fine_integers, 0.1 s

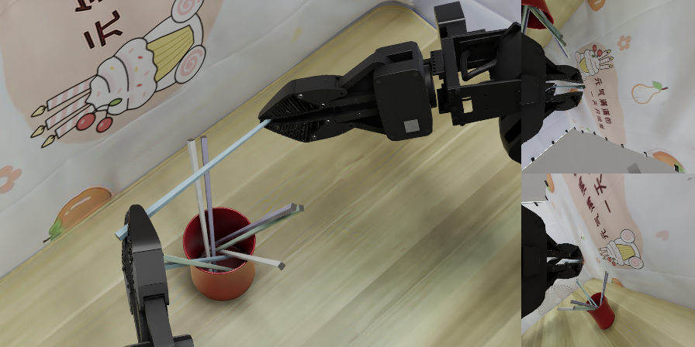R 428 -101 291, 71 63 -32, -49 11 -87, 4. L 444 78 306, 76 -59 27, -35 -4 93, 19. Camera 166 218 949, 30 -35 -89, -76 -65 0
42756,-10057,29096,-15409,11222,-2864,380,44436,7754,30583,12940,4450,9862,1860

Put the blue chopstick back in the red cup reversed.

42769,-10058,29135,-15410,11232,-2862,0,44523,7646,30546,12954,4444,9845,0
